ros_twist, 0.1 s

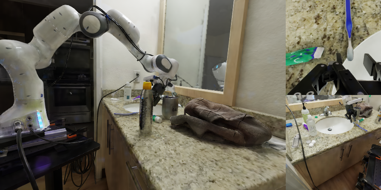R 437 -364 24, -55 20 -81, 53 84 -15, 44. Camera -213 -811 219, 80 58 -14, 59 -80 4

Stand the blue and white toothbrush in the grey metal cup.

twist: {linear: {x: -0.017, y: 0.006, z: -0.023}, angular: {x: 0.00, y: 0.00, z: 0.00}}
gripper: {position: 0.044}
